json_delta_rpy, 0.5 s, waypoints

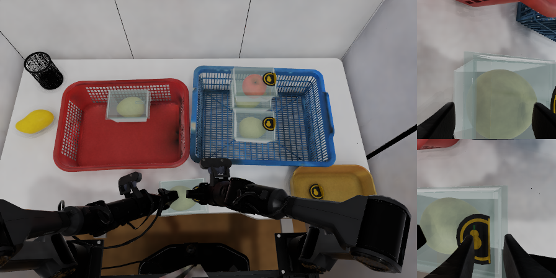R 154 -43 102, 25 31 -92, 5 -95 -31, 24. L 149 70 69, 35 -60 -72, 5 -75 65, 63. Camera -21 -21 902, 39 -4 -92, -3 -100 3

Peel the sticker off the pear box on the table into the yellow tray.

{"right": {"position": {"x": 1.5, "y": 2.6, "z": -11.4}, "rotation": {"roll": 0.3, "pitch": -0.2, "yaw": 0.5}, "grip": 0.08}, "left": {"position": {"x": 0.5, "y": -2.9, "z": -8.3}, "rotation": {"roll": -0.8, "pitch": 0.0, "yaw": 0.1}, "grip": 0.61}}
